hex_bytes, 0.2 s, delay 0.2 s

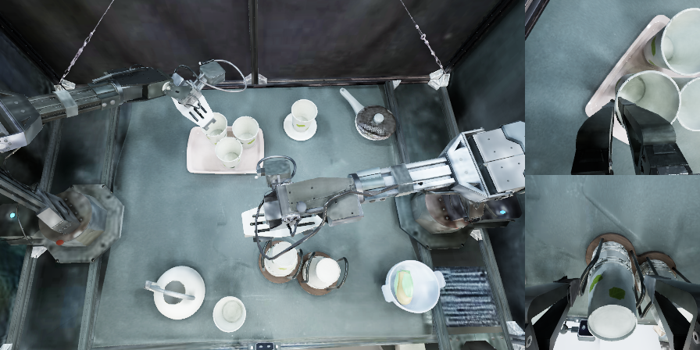R 46 661 108, 2 100 -1, 99 -2 12, 61. L -146 745 433, 29 94 16, 65 -7 -76, 1. Camera 838, 1 94 34, 100 -1 0

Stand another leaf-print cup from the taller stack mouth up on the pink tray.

8028058068008008000007FF7F17EF8078077F2FFF
